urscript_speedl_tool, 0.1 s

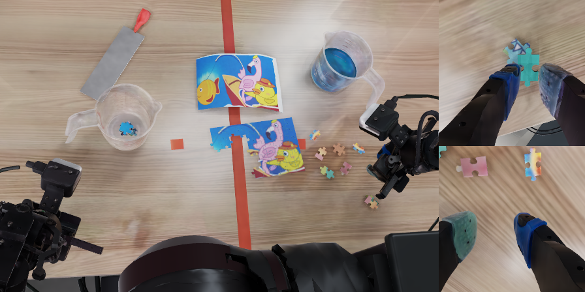R 407 806 260, -16 98 14, 62 -1 79, 25. L -108 822 138, 8 98 20, 95 -1 -31, 13. Camera 853, 16 93 32, 99 -17 0

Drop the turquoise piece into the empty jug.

speedl(in_tool([-0.065, -0.044, -0.014, -0.06, -0.02, 0.16]), a=5) # right
rq_move(183) # right
speedl(in_tool([-0.002, -0.003, -0.045, 0.00, 0.00, 0.00]), a=5) # left
rq_move(225) # left
